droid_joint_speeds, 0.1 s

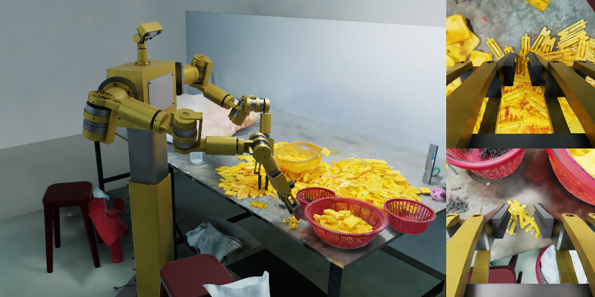R joints -16 74 24 -28 73 59 -19, 689 -153 43, 35 32 -88, 67 -75 -1, 37. L joints 19 90 -25 -55 -62 83 11, 500 67 34, 7 -27 -96, -97 -26 1, 17. Camera 940 -1675 873, -32 88 -34, 94 34 0

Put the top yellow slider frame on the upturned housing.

[0.00, 0.00, 0.00, 0.00, 0.00, 0.00, 0.00, 0.60, 0.00, 0.01, 0.00, 0.03, -0.01, -0.01, 0.02, 0.88]
